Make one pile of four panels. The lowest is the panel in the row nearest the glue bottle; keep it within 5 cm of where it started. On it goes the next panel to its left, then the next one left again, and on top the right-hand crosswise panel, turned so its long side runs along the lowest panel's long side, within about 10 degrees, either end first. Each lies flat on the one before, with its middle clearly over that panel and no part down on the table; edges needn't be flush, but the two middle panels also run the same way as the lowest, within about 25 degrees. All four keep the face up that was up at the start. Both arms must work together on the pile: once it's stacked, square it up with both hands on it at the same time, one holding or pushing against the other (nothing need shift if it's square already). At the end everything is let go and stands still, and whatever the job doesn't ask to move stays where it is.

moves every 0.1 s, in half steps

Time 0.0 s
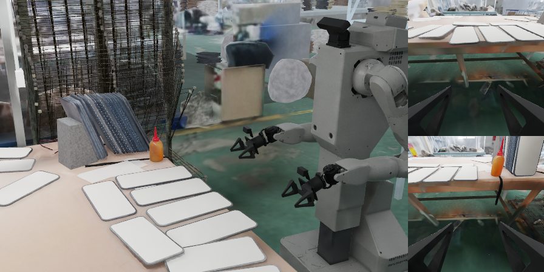C520 R543719783413533464461500592089e692711839 L589723669414537464461500592089e734712734 E500538

R503500497501498503500 L498498499498502499500 B500500502 E500501
R506500491 L498496495497502497500
R516500481506492511500 L492486488490506492500
R525500469512486518500 L487478484484512487500
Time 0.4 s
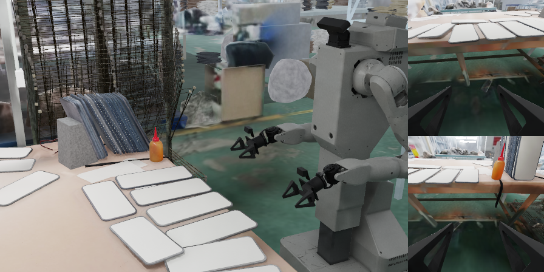C520 R544717780412529462459495591089e693711841 L589723668415540465464505593089e734712730 E500538

R538502459516480524500 L479464476475518481500
R540502460518480525500 L476458469472520478500
R543504457517478526500 L474456468470520479500
R542502455517478526500 L474456468472520480500
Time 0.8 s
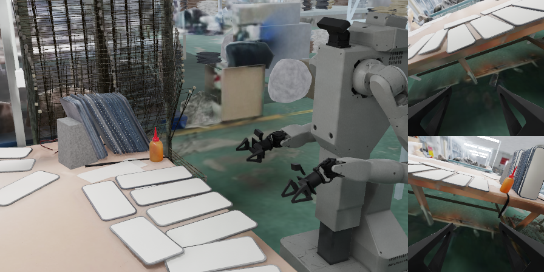C520 R551716772413517453450476583089e693708850 L586718664418548469480526594089e733712709 E500538

R542502456519478527500 L477458471472522478500
R542502456519480527500 L476458469470522477500
R542502456519478527500 L475454466469522476500e473468355
R542502456519478527500 L474454468467522476500e467458348
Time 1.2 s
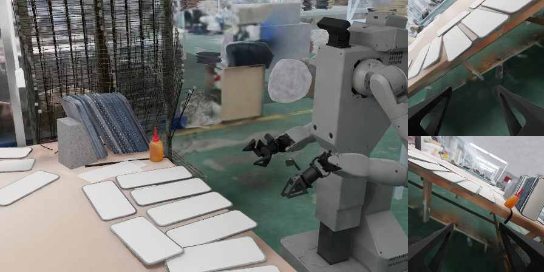C520 R559715763418507443447455572089e691706858 L583713660422556472499543590089e730709686 E500538

R542502456519478527500 L474450463467522476500e462446344
R542500456517480526500 L473450461466524473500e455448361
R542500455517478526500 L474448459464526472500e442470405
R540496456517478528500 L471442454463524474500e436480429
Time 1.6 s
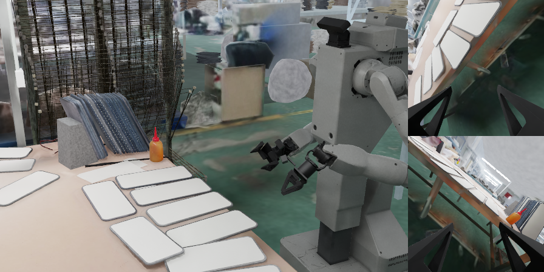C520 R567715754426499433449436557089e687705864 L579707655428564473522558578089e723701666 E500538

R537494457518478529500 L472446456466520477500e438474429
R538496455518478529500 L472452467472520478500
R540494456517478528500 L478452465472520478500
R540494456517480528500 L481450456470520477500
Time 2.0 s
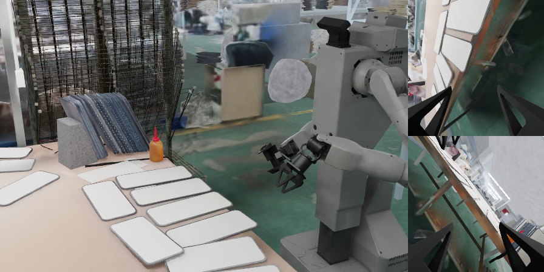C520 R574714746437494423457420541089e681704868 L576701651435570472543565563089e715693651 E500538

R539494458518480529500 L503460450476524475500
R540496456519478527500 L523468443482526471500e500442442
R536494459517478526500 L546482439487526469500e522450462
R536494459517480526500 L555498445492524473500
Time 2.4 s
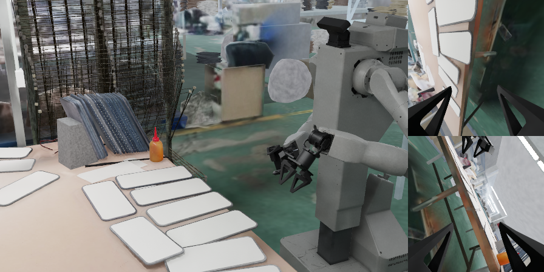C520 R582713737449493414470408526089e675705870 L581696641444578474564561547089e715681639 E500538

R524498473512486518500 L543516479500516478500
R525498471510486517500 L545512469498514478500
R531498467513484521500 L546500462498518478500e525456476
R527496472513486516500 L540500467499516480500e523462481
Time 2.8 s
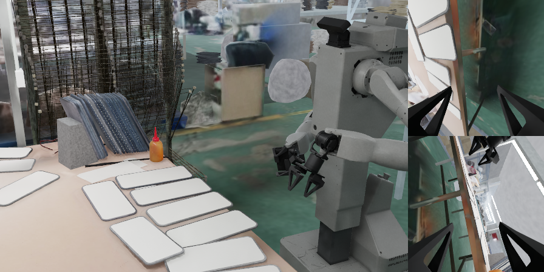C520 R587713731458494409481403515089e669706871 L591698636455587480578550538089e721671634 E500538

R521496476510488513500 L535504467498512484500
R522498477509488515500 L534510479501514483500
R522496477509488515500 L536508480501512483500
R518498482508490512500 L526500474497510486500
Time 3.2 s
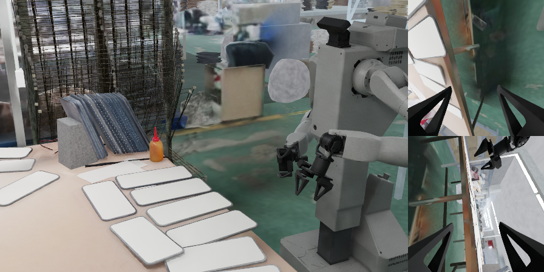C520 R590712727464496407488401509089e666706871 L597700632462591482585542531089e725665631 E500538

R511498489506494507500 L515496485499506493500
R513498490506494507500 L511498489500504496500
R515498489506492507500 L512500492500506494500
R516498487506492507500 L512500492500506494500
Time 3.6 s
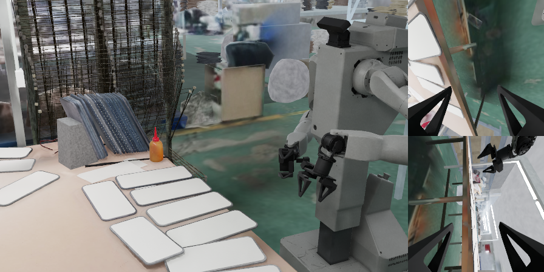C520 R593712725468497405494400505089e663707871 L600701630466593483589537527089e726662630 E500538

R512498487506494507500 L512498487500504494500
R513498488506494507500 L511498489500504494500
R512498492504494506500 L507498492
R509498493503496503500 L504496495
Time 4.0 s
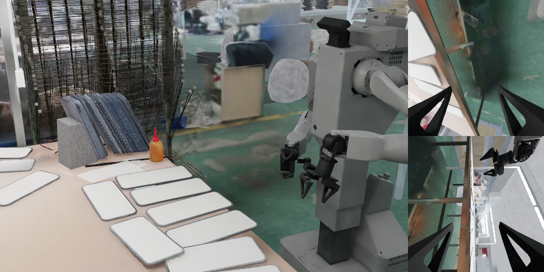C520 R594712723471499404499400502089e661707871 L602701628470594483591534524089e727659629 E500538

R509500493503496503500 L502496496
R509500495
R505500498 L498496499
L498494499
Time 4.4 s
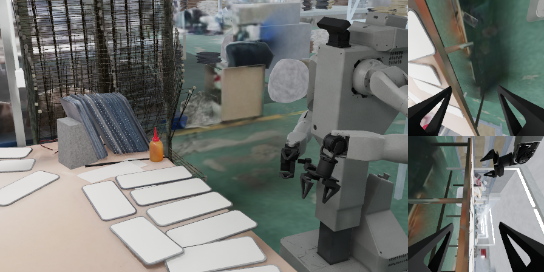C520 R595712722472499404500400501089e660707871 L603701628470594484591533524089e727659629 E500538

R504500500 L498494499
R504500500 L498496499
hold
hold
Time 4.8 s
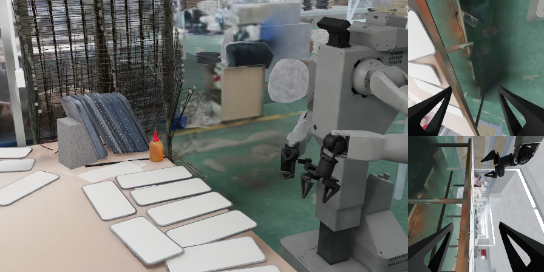C520 R595712722473499404500400501089e660707871 L603701627470594484591533524089e727659628 E500538

L498496499
hold
L500494500
L500496500
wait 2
L500496500 B504504495
L500494500 B507507490
L500496500 B511510485
B514513483
B515514483
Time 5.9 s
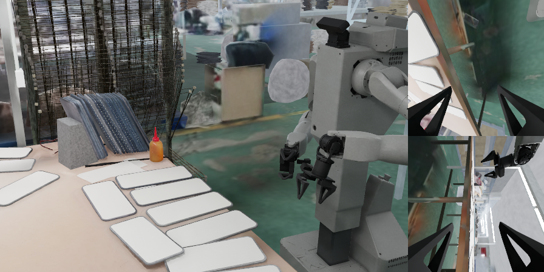C520 R593712721470500404500400500089e662707869 L598701627470594484592533522089e722659625 E500538

L500496500 B515514483
L500496500 B515514483
B515514483
B516514483
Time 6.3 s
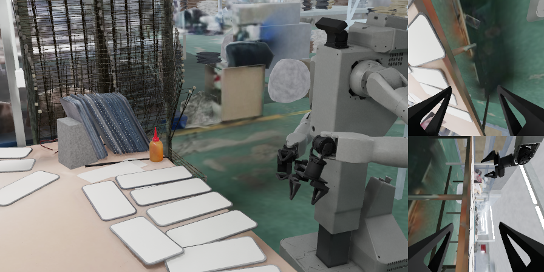C520 R589712720467500406500400500089e663707864 L591701625469594486592533518089e715659618 E500538

B516514483
L500496500 B516514483
L500496500 B515514483
B515515483
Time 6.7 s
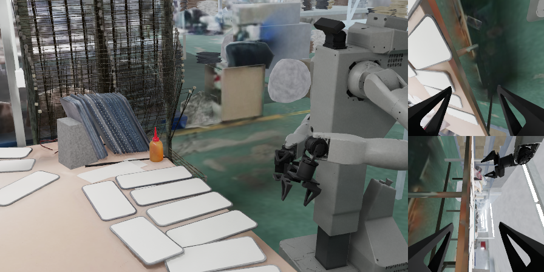C520 R585712718464500407500400500089e664707860 L583701623468594487593533515089e707659612 E500538

B515515483
B515515483
B516514483
B516514483
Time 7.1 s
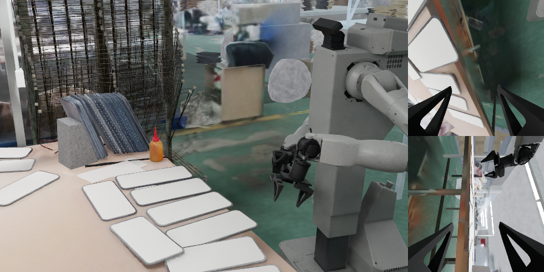C520 R581712716460500408500400500089e666707855 L576701622468594488594533512089e699659606 E500538

B515514483
L500496500 B515514483
B515514483
B515514484
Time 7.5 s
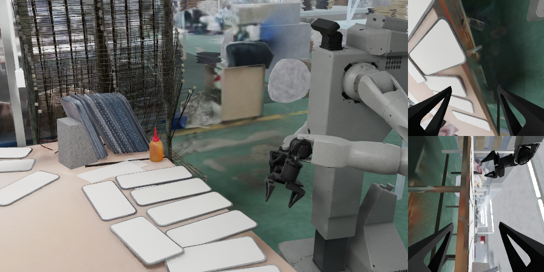C520 R578712715457500410500400500089e666707852 L569701621468594489594533509089e692659602 E500538

B515514484
B515515483
B515515483
B515515483
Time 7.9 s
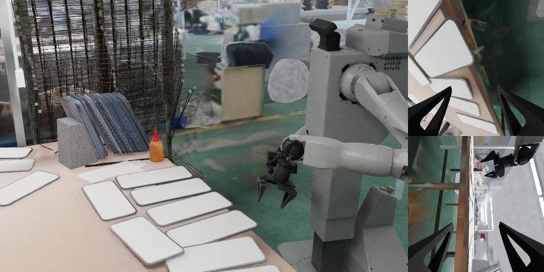C520 R573712714454500411500400500089e667707847 L561701620467594490594533505089e683659596 E500538

B516514483
B516514483
B516514483
L500496500 B515514483
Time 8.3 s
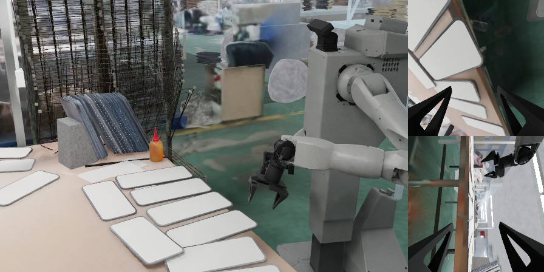C520 R569712713451500413500400500089e668707842 L554701619467594491594533502089e675659591 E500538

L500496500 B515515483
B515515483
B515515483
B515515483
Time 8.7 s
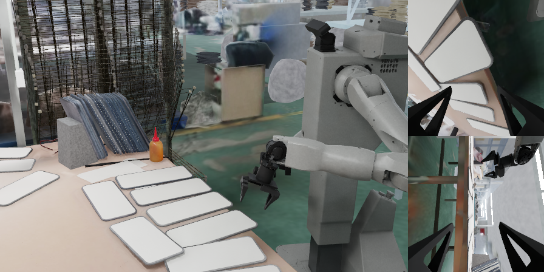C520 R565712712448500415500400500089e668707838 L546701619467594493594533498089e666659586 E500538

L500496500 B515514484
B515514484
B515514483
B515514483
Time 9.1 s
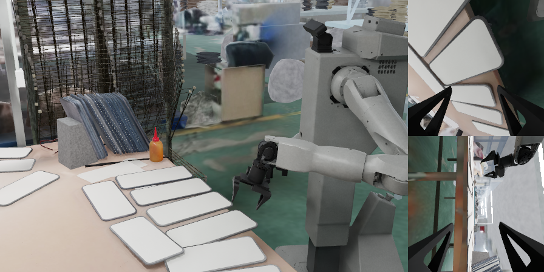C520 R561712711445500417500400500089e668707833 L539701619466594494594533495089e657659582 E500538

B515515483
B515515483
L500496500 B515515483
B515515483
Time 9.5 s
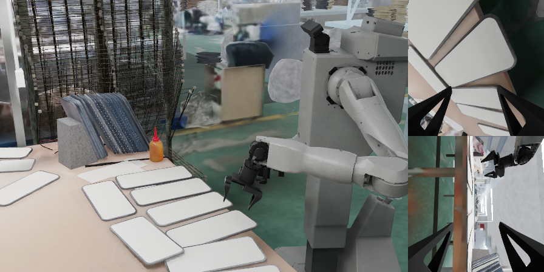C520 R557712711442500419500400500089e669707829 L531701619466594495594533491089e649659578 E500538

B515514483
B515514483
B515514483
L500496500 B515514483
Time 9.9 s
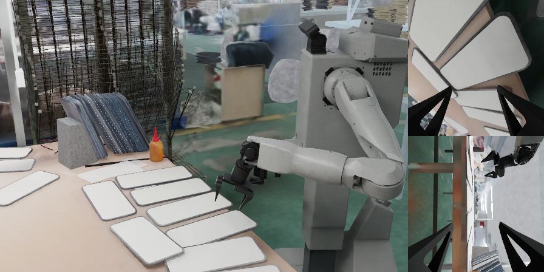C520 R553712711439500421500400500089e669707825 L525701620466594496594533489089e641659575 E500538

B515515483
B515515483
L498496500 B515515484
B515515484
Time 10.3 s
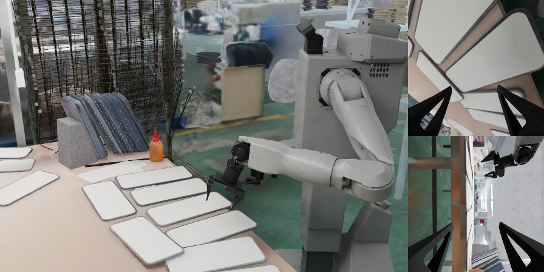C520 R548712710436500423500400500089e668707820 L516701621466594497593533485089e630659571 E500538

L498496500 B515514484
L500496500 B515514483
L500496500 B515514483
L500496500 B515515483
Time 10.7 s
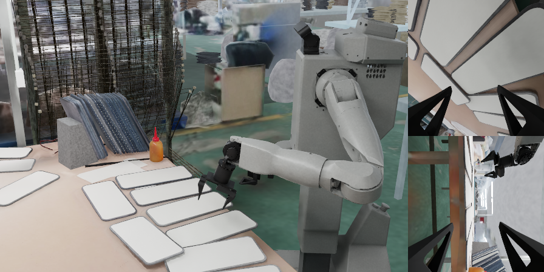C520 R545712710434500425500400500089e668707816 L510701622466594498593533482089e622659569 E500538

B515515483
L500496500 B515515483
L500496500 B515515483
L500496500 B515515483
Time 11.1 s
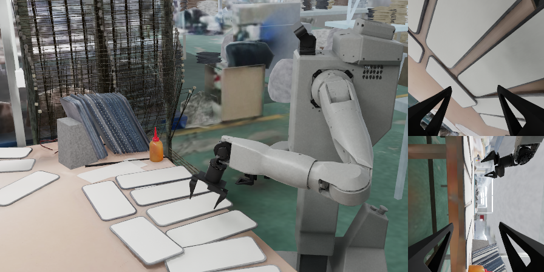C520 R540712710431500428500400500089e667707811 L502701623466594500592533478089e612659566 E500538

L500496500 B514514483
L500496500 B514514483
L500496500 B514514483
B515515483
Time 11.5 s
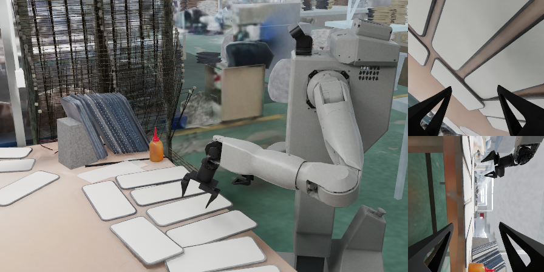C520 R536712710428500430500400500089e667707806 L495701625466594501591533475089e602659563 E500538

L500496500 B515515483
B515515483
B515515483
B515515483
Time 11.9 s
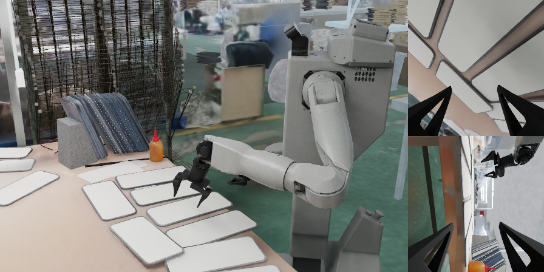C520 R532712711426500433500400500089e666707802 L488701626466594502590533472089e594659562 E500538

B515515483
B515515484
B515515484
L500496500 B514514483
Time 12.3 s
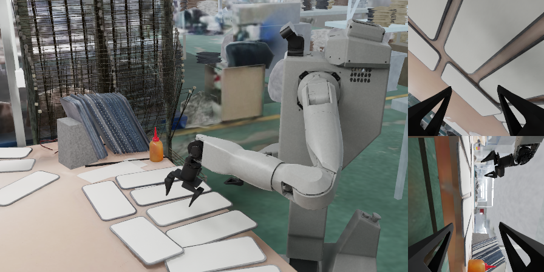C520 R527712711423500436500400500089e665707797 L480701629466594503589533469089e583659560 E500538

L500496500 B514514483
L500496500 B514514483
B514515483
B515515483
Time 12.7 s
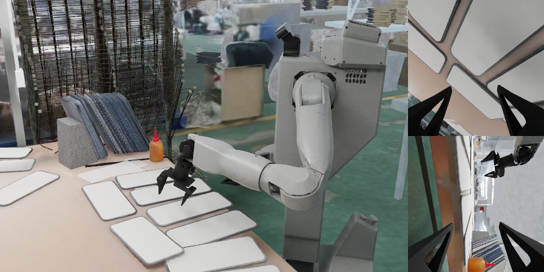C520 R524712712421500438500400500089e664707794 L474701631466594505588533466089e575659559 E500538

B515515483
B515515483
B515515483
B514515483
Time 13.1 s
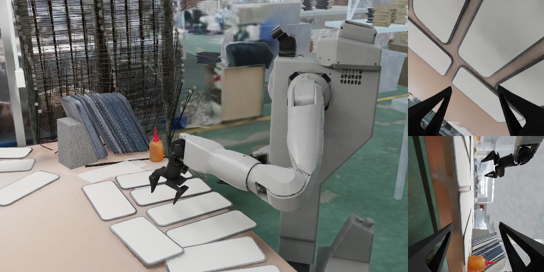C520 R519712712419500441500400500089e662707789 L466701634466594506586533462089e564659558 E500538

B514515483
B514515483
B511511488
B507508493
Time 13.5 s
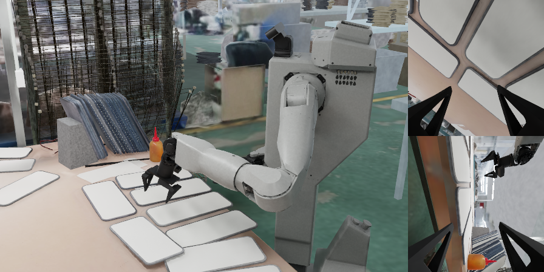C520 R515712713417500444500400500089e661707785 L460701636467594507585533460089e556659557 E500538

B504504498
hold
L500496500
hold
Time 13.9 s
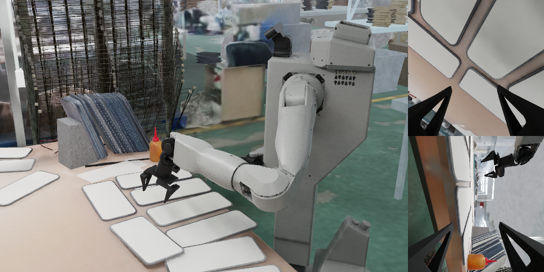C520 R515712713417500445500400500089e661707784 L459701637467594507585533459089e554659557 E500538

E625597
E625597
E592557
E530509
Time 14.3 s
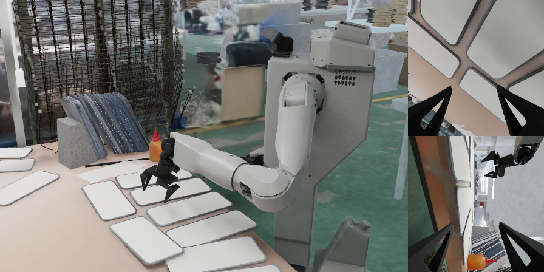C520 R515712713417500445500400500089e661707784 L459701637467594507585533459089e554659557 E525557

hold
hold
R498500500 L500496500500502500460
R496506498 L500496500500502500460
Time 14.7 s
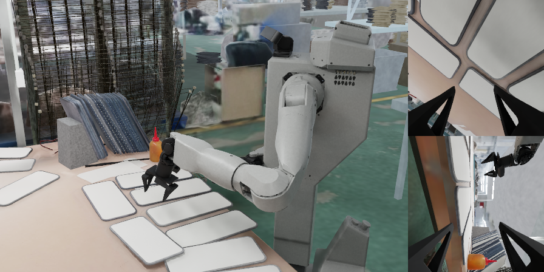C520 R515712713417500445500400500089e661707784 L459701637467594507585533459076e554659557 E525557

R489520493500500500460 L500496500500500500460
R481534490500500500460 L500496500500500500460
R473542487500500500460 L500498500500500498461
R470538484500500502475 L500496500500500498476
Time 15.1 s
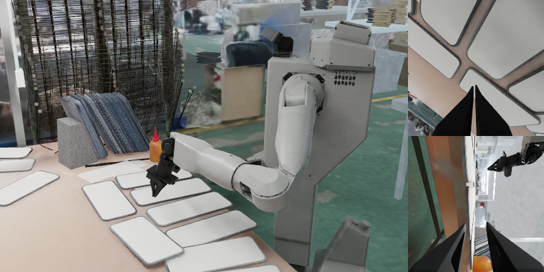C520 R511720711417500444500400500036e657709782 L459701637467594508585533459002e554659557 E525557

R467524486500500502491 L498496500
R469510486 L498496500
R473498489
R477492489
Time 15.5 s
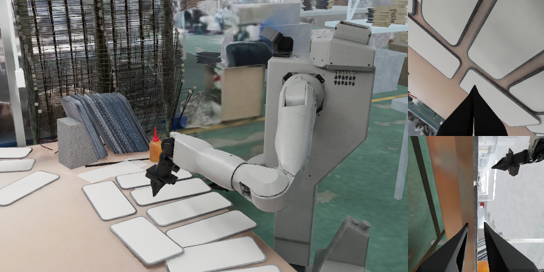C520 R506723709417500445500400500030e653712779 L459701637467594508585533459000e554659557 E525557

R487492492
R494496497
R500498498500500500469
R500498498500500500469
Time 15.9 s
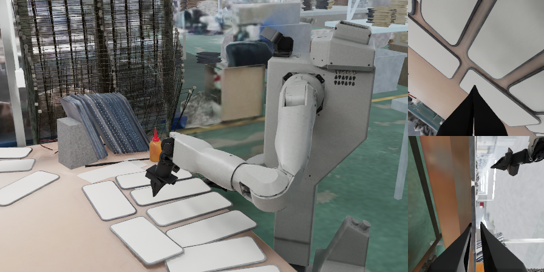C520 R505723709417499445501400500011e651713778 L459701637467594508585533459000e554659557 E525557

R500498500500500500483
R500494500500500500494
R500494500500500500495
R500496500500500500495
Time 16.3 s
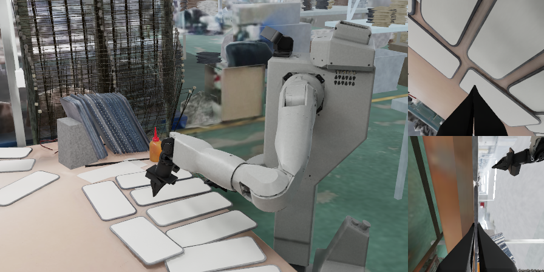C520 R505723708417500445500400500005e651713778 L459701637467594508585533459000e553659557 E525557

R504494502 L494498499
R508492503 L488498501
R509478505 L468500500
R508480503 L464496500
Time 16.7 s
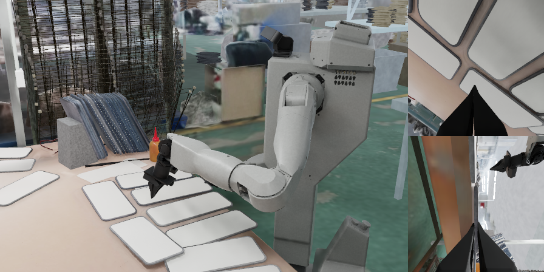C520 R506722708417500444500400500005e652712778 L457702637468595507585532458000e552659558 E525557

R507472505 L450494500
R503480506 L458492501
R502482504 L470492502
R499478506 L462496501
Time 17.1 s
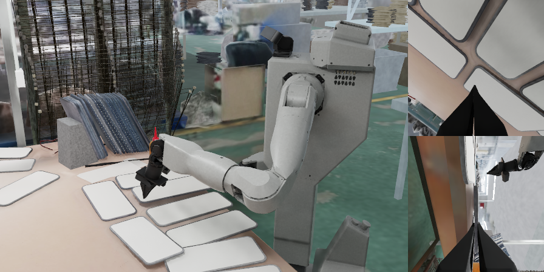C520 R507719708417501444500400499005e653712779 L449703637468594508585532459000e547662561 E525557

R499480506 L468498500
R499470506 L446498500
R497468508 L435498502
R491470521 L417500500
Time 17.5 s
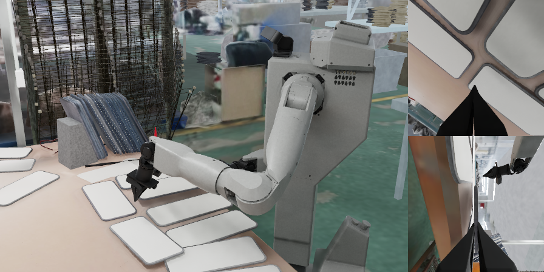C520 R507715709417500444500400500005e653711780 L440705636468595507585532458000e542666567 E525557

R484478536 L417498506
R483488544 L419496506
R475490557500504500495 L419496504
R472492567 L419498504
